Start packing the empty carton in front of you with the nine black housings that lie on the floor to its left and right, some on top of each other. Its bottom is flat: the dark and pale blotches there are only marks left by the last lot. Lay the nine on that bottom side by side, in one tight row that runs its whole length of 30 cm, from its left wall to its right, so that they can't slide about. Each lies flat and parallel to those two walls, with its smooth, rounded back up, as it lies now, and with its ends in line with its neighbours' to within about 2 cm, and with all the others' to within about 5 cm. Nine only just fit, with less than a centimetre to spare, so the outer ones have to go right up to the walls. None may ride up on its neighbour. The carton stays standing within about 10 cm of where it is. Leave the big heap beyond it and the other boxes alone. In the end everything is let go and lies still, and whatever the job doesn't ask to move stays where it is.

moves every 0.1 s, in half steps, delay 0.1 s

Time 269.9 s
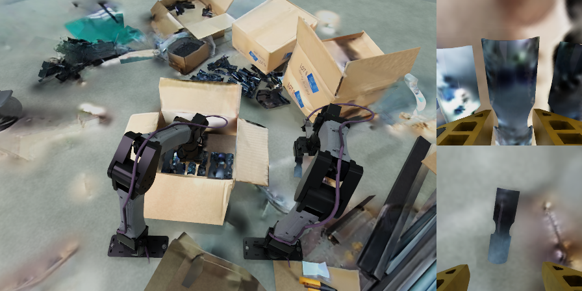C560 R590694351503598518600499491058 L478718356498600498600502495031

L498498494
L498498496
hold
hold
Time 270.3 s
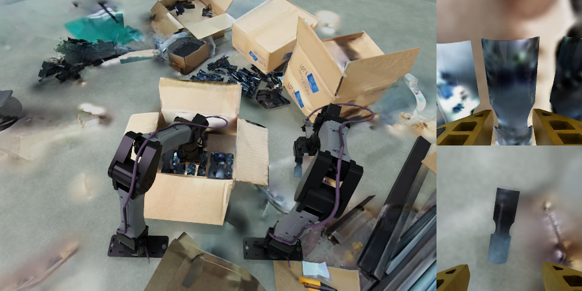C560 R590694351503598518600499491058 L477719355497600497600503495031

hold
hold
R500512500500508502500 L500498500500500500525
R500526502498516504500 L500498500500500500525
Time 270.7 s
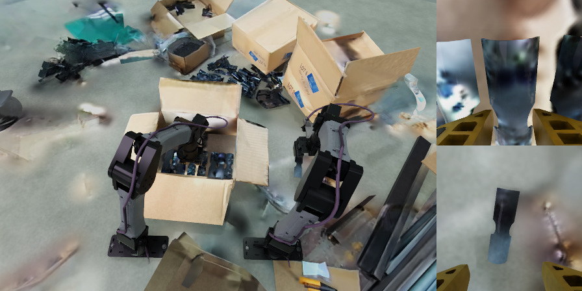C560 R590694351503598518600499491058 L477718355498600496600502495034

R500562502491528509500 L498498498500498502517
R498594498483536513500 L492502495498498504500
R496610494479534515500 L492486497
R495606492477528514500 L494470498496498504500
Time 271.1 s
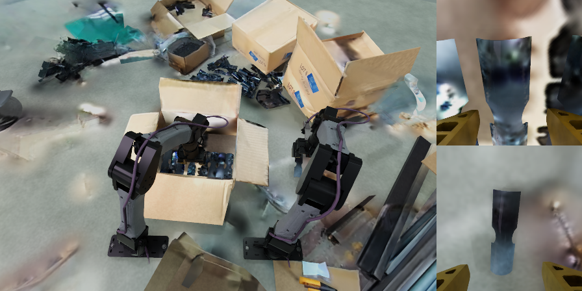C560 R590703352500599511598503480058 L478718355499600496600501495054

R495578492485518509500 L498456500
R496552494490510505500 L502444506500500502500
R498526500 L517456509504502500460
R498518500 L526468504506502500460
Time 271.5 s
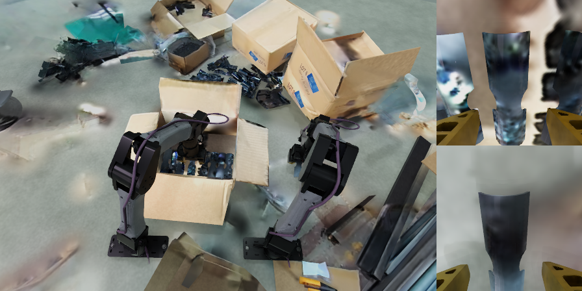C560 R590715351495600502596505472058 L478714355497600494600502495045

R498518496 L534484504508504497470
R495518492 L539496507508504497491
R493516488 L527512512508502497500
R493514486 L519528517508502497500
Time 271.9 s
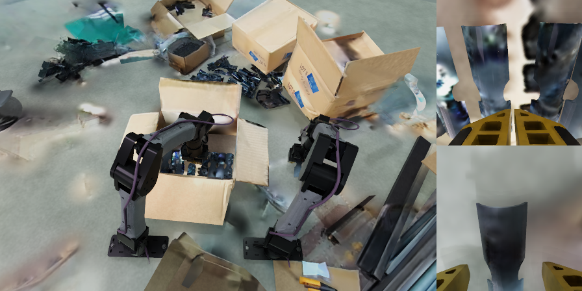C560 R590716352496600504596505472058 L482713353497600494600502493002

R491514487494502502500 L511534517508500497500
R493512486494502502500 L505538510504500500500
R493512486494502502500 L502528506
R493510488 L505520508
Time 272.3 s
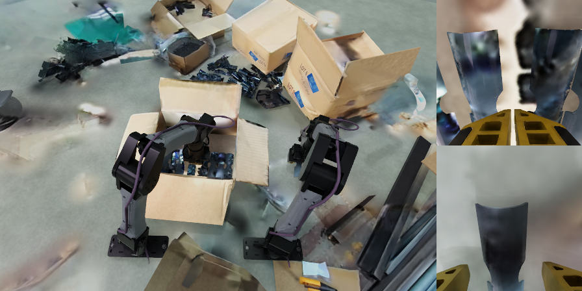C560 R590717352496600504596505471058 L483716354498600495600502493002

R495506492 L505512508
R496504496 L505510508
R498504496 L505508508
R498504496 L503508508
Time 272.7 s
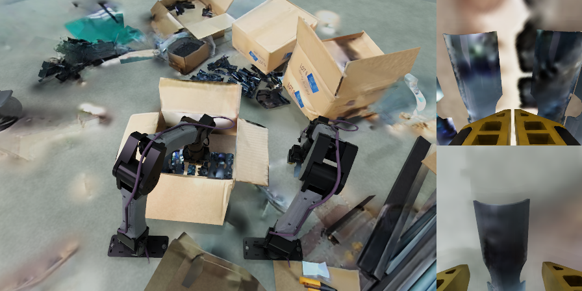C560 R590717351496600503595505471058 L483717354498600496600501494002

R498504496 L502508506
R498504496 L502508506
R498504496 L502506502
R498504496 L500504502
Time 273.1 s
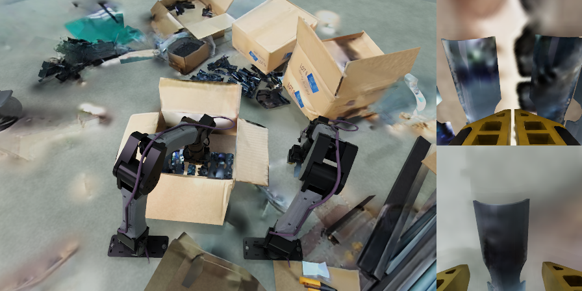C560 R590717351496600503595505471058 L484718355498600497600501494002

R498504496
R498504496
R498504496
R498504496
R498504496
R498504496 L498500498498502502511
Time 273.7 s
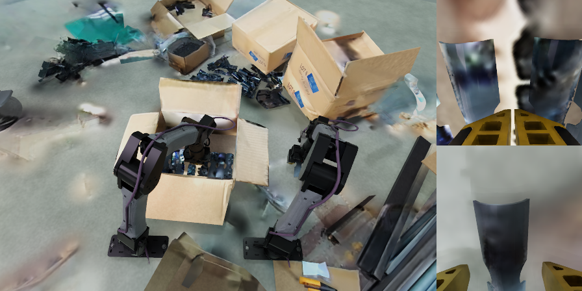C560 R590717351496600503595505470058 L484718355498600497600502493002

R498504496 L496500498498502502511
R500504496 L490500499496502502515
R500504496 L486502499496500502510
R498504496 L488502499496500502514
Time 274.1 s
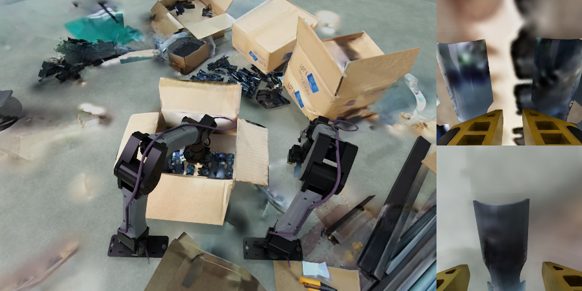C560 R590717351496600503595505470058 L484718355498600497600502493017

R498502496 L492502499496500500510
R498504496 L494504498496500500506
R500504496 L498504498
R498504496 L498504498
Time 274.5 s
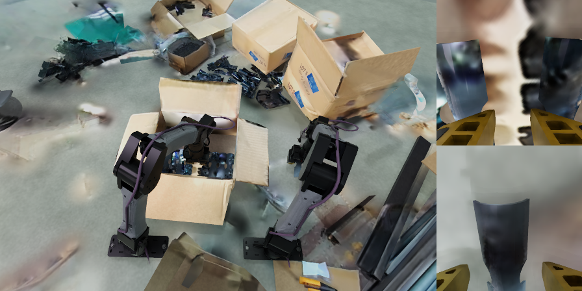C560 R590717351496600503595505470058 L483718355496600497600503493028

R498502496 L498504498
R498504496 L498504498
R498504496 L498504498
R498504496 L498504498
R498504496 L498504498
R500504496 L498504498
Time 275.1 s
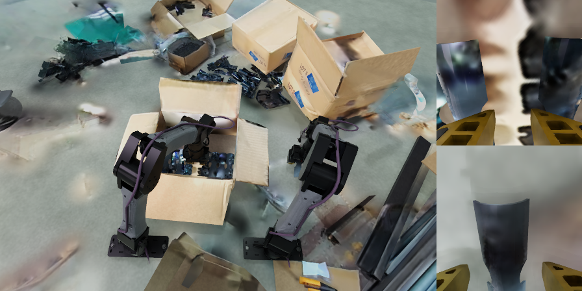C560 R590717351496600503595505470058 L483718355497600496600503493028

R500504496 L498504498
R498504496 L498504498
R498504496 L498504498
R498504496 L498504498
R498504496500500500463 L498502498498500500492
R498504496500500500463 L498502496498500500492
R500504496498500500481 L498482500502500498494
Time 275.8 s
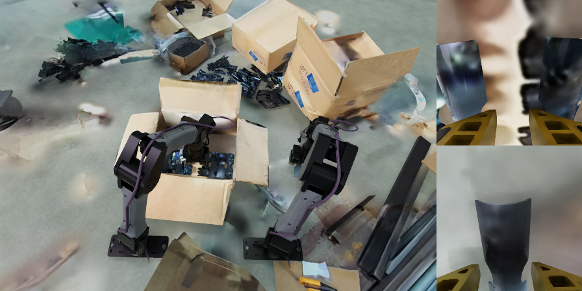C560 R590717351495600503595506470036 L483718355497600496600502492023

R500496496498500500491 L500458504508500495500
R500494496498500500491 L500418502515500491500
R500490494500500500491 L500376502525500486500
R498466494504500498490 L502326504535500482518
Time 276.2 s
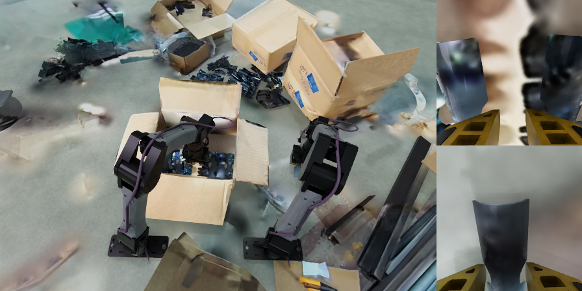C560 R590717351495600503595506470031 L482717354498600495600502492020

R497442492508500495490 L505294508544502475518
R489396493518500493490 L489292509547504477535
R488350501527502488490 L473298512549506479526
R465310510541502483490 L435330515543506487538
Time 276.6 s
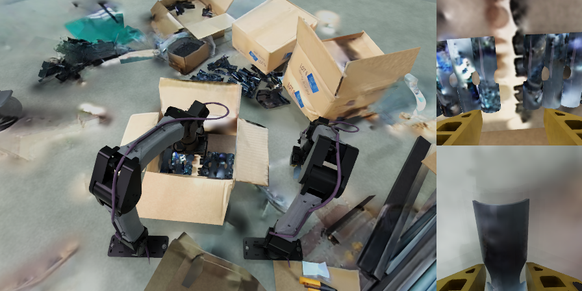C560 R588713348495600503595505470031 L481691356507599512599494491056

R437296514545502485490 L405356515542508495526
R393310511543500491490 L373396515534506504520
R364328507542500499490 L357422514529508512507
R348360508536498506490 L346446511523508518500
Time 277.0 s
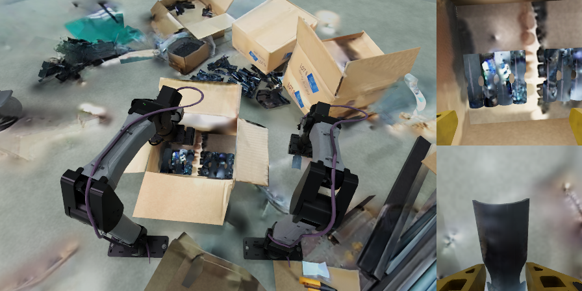C560 R577687349502597523596504472031 L464674359508596526599493492092

R344380511533500512490 L346460507519510521500
R343414513527500516490 L348464506518510523500
R342436511521500521490 L352460508518510523500
R340448509517500521490 L376458509517508521500
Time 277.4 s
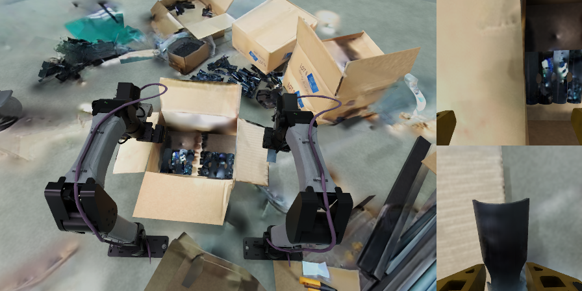C560 R550676349495595531597511480031 L436674361499596527600503495093

R340450509516500523490 L399458511517506519500
R339450513514500523490 L437458514517506513500
R339456517510498523490 L461456519517504511500
R357458518509498519490 L483456519519504507500
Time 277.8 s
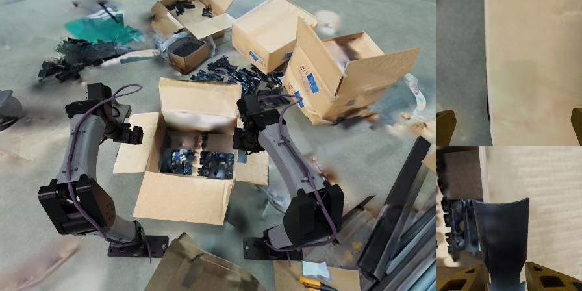C560 R523674348486594530597519486031 L419674360492596527600509496093

R375458517509498517490 L495456518519504507500
R413456516511500515490 L499458516518502505500
R439454514513500513490 L499456516518502505500
R467456514513500511490 L499458516518502505500
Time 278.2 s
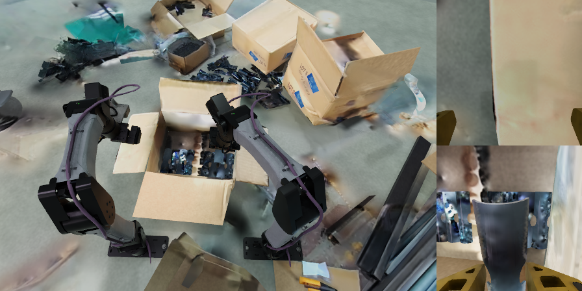C560 R505675349481594528597523489031 L418674360492596527599510495093

R479456513513500509490 L499458516518500505500
R485456515513500509490 L499460514516500505500
R485456515513500509490 L501466512514500503500
R485456513515498509490 L503472508512500503500
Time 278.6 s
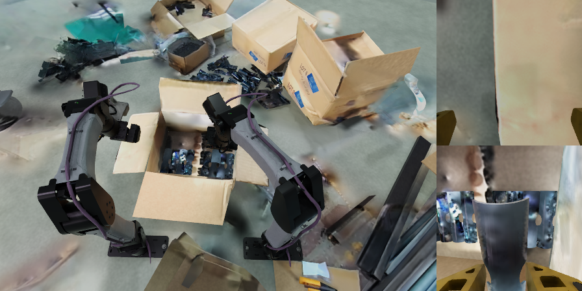C560 R503675349480594528596524488031 L417671361491595530599511495093

R485456513515498509490 L502484504508500501500
R489462511513498507490 L502496502
R491470509511498507490
R494478504508500505490 L502506500
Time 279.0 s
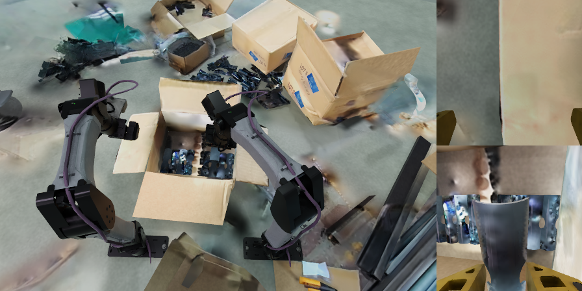C560 R502672350479593530596526489031 L417668362490593535599512495093

R498484502506500504490 L502506500
R498488502 L502506498
R498494502 L502506498
L502506500
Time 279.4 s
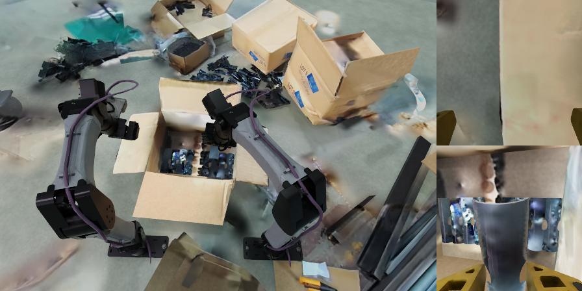C560 R502670350477592533596528490031 L417668362490593535599512495093

L502506500
L500506498
L500506498
R494514500494502498490 L500506498
R488528499488504497490 L500506498
R464568498475504490490 L500506498
R446608498461504481490
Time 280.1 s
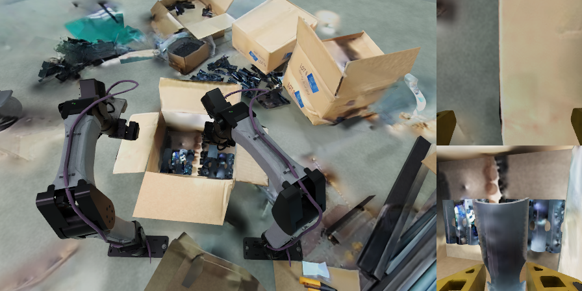C560 R500669351476591533595529490031 L417668362490593535599512496093

R428654497452504473490
R424678497448506468490
R440672496458506473490
R456658497468504476490
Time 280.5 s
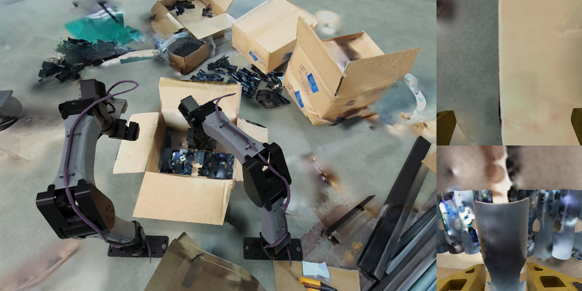C560 R485691353486598514598516486031 L417668362490593535599512496093

R487624491479504483490
R498596494487502491490
R509564491491502493490
R515552485489502493490
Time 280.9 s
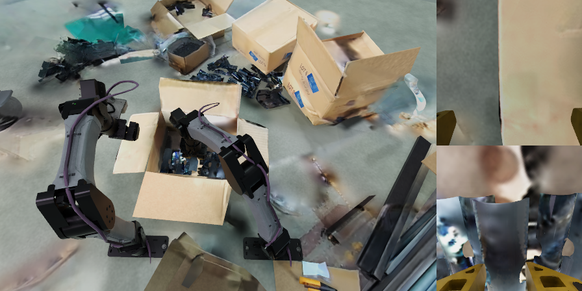C560 R480707354492599506598509484031 L417668362490593535599512496093

R521548481487502491490
R523546478487502489490
R522544476485500489490
R522542476485500489490
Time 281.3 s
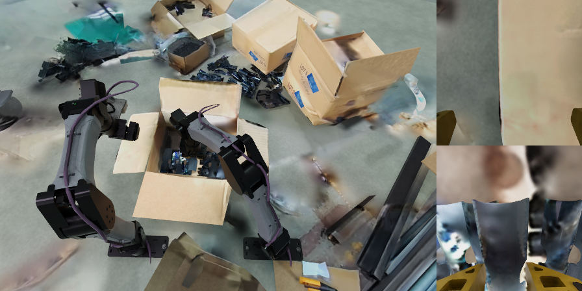C560 R480708355491599508598510484031 L417668362490593535599512496093

R522542476485500489490
R522540476485500489490
R521536479487500489490
R515520485491500493490
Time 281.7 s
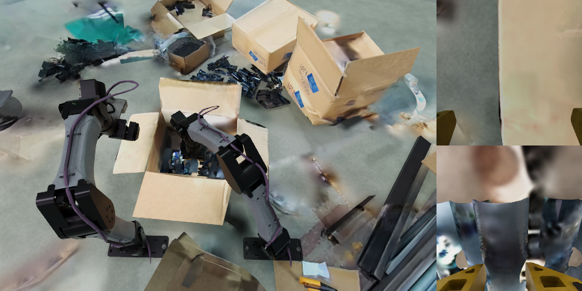C560 R481711353493600505598507483031 L417668362490593535599512496093

R509506491
R508498495
R508498495
R506498494
R506498494
R506498494
R506498496
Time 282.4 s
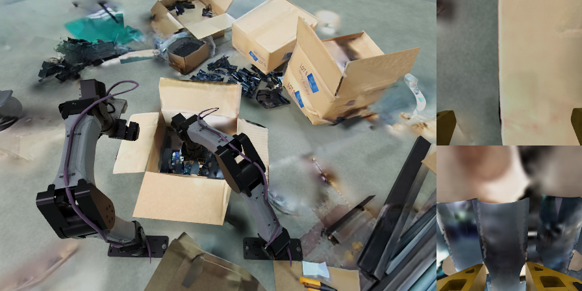C560 R482713353495600503598505483031 L417668362490593534599512496093

R504498496
R504498496
hold
hold
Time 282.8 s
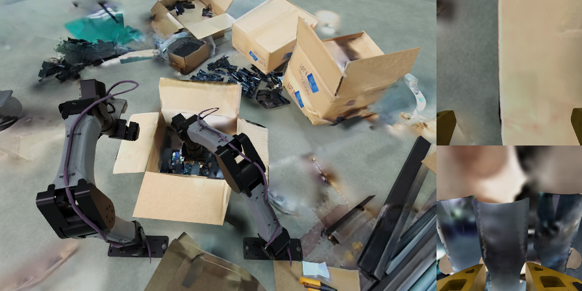C560 R482713351496600501599504483031 L417668362490593534599512496093

R495498508
R491496513506500506490
R491496513506500506490
R489498513506500506490
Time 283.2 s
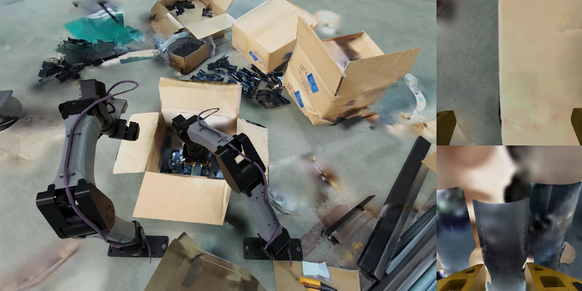C560 R483714350498600499599502483031 L417668362490593534599512496093

R491498513506500504490
R493502509
R496506506
R498506504
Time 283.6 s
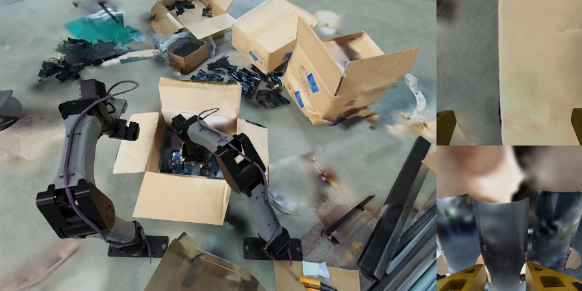C560 R482714352496600501599504483031 L417668362490593534599512496093

R500508502
R500508502
R500508502
R500506502
R500506502
R500506502
R498506502
R498504502
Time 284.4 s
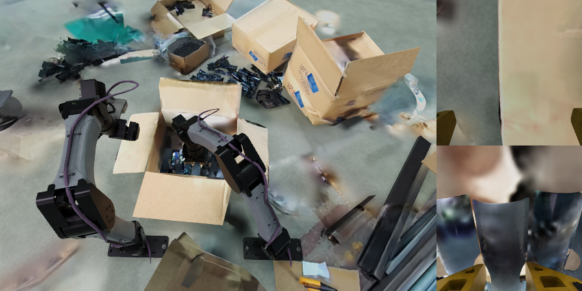C560 R483714352496600502599504483031 L417668362490593534599512496093

R498504500
R498504502
R498504502
R498504502
R498504502
R498504502
R498506502
R498508502
R498508502
R498506502
R498508500
R498506500
R498508502500500500514
R498506502
R498506502
